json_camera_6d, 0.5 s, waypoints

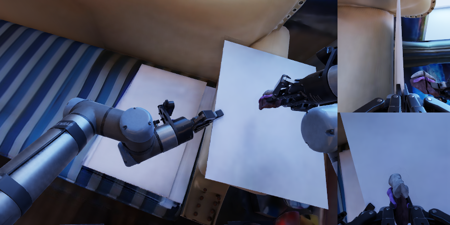R 302 -32 613, -38 19 90, 79 57 21, 21. L 159 5 680, 89 -35 29, 14 -40 -90, 6. Camera 875, 1 -42 -91
{"right": {"position": [0.302, -0.032, 0.613], "rotation": [0.476, -0.797, 0.371, 0.793, 0.572, 0.211], "gripper": 0.021}, "left": {"position": [0.159, 0.005, 0.680], "rotation": [-0.435, -0.844, 0.312, 0.135, -0.404, -0.905], "gripper": 0.006}}

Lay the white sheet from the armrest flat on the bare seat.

{"right": {"position": [0.281, -0.051, 0.564], "rotation": [0.476, -0.797, 0.371, 0.793, 0.571, 0.211], "gripper": 0.000}, "left": {"position": [0.140, 0.013, 0.635], "rotation": [-0.329, -0.870, 0.368, 0.014, -0.394, -0.919], "gripper": 0.000}}
